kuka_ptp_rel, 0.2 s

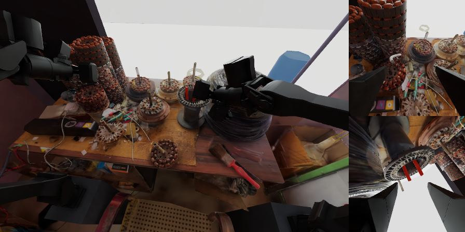R joints 46 97 81 -19 12 -142, 371 -65 237, 70 43 -57, -22 89 40, 53. L joints 0 69 74 -43 0 -1, 353 399 302, 79 0 -62, 0 -100 1, 86. Camera -34 17 569, 64 7 -76, 11 -99 0

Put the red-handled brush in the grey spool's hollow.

R: PTP_REL {A1 -0.08, A2 -8.20, A3 -5.86, A4 -5.16, A5 -1.66, A6 16.59}
R: GRIP(52.7)
